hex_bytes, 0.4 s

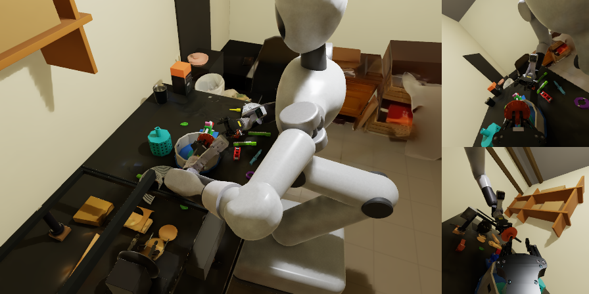R 6 780 926, -55 -47 -69, -40 -57 71, 38. L -65 779 827, 20 23 95, 71 63 -31, 12. Camera 976, 0 69 72, 100 0 0

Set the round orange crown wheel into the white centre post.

77B7908E792489139973E7FD803800800800800FFF
